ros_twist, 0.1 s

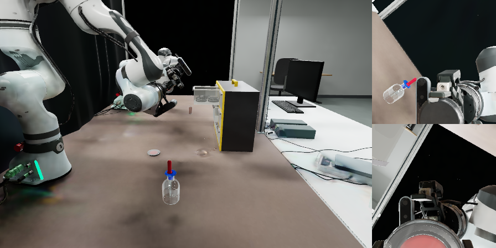R 429 -189 302, 24 97 0, -82 20 -53, 61. L 456 -79 325, 13 -99 -11, -58 -16 80, 80. Camera 557 -1227 462, -3 95 -32, 100 4 1

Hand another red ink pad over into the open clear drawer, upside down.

right_twist: {linear: {x: 0.009, y: 0.032, z: 0.008}, angular: {x: 0.25, y: -0.04, z: 0.00}}
right_gripper: {position: 0.021}
left_twist: {linear: {x: -0.026, y: -0.002, z: -0.014}, angular: {x: -0.13, y: 0.00, z: -0.02}}
left_gripper: {position: 0.080}
